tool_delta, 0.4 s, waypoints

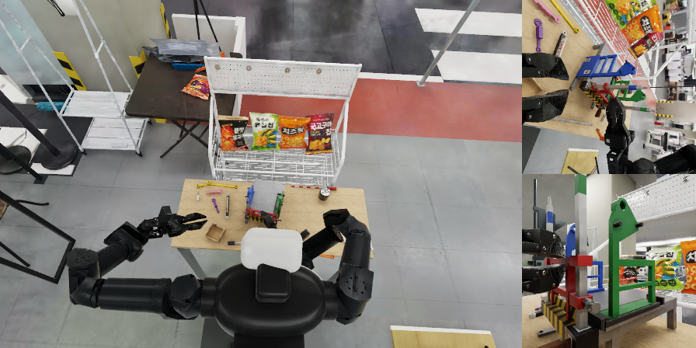R 40 1267 551, -53 -1 85, 0 100 1, 9. L -220 1216 497, 83 42 36, 40 0 -92, 18. Camera 1408, 2 85 52, 100 -3 0

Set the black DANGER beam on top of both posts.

R500501500499500501514 L494482530517483480508
